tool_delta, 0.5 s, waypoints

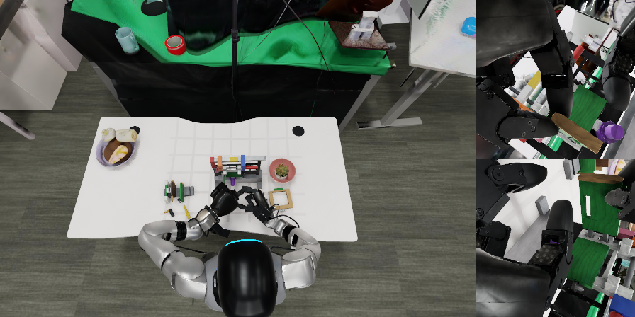R -24 979 271, -99 16 -5, -10 -30 95, 23, tips -8 72 127, 1 104 125, -44 50 62. L -73 928 293, -23 63 74, -96 -2 -28, 6, tips -13 -82 122, -11 -97 122, -52 -47 58. Camera 1077, -2 91 42, 100 2 0

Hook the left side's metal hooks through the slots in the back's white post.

R500500500500500500505t500501500i500498500 L493498507500500500494i500500500
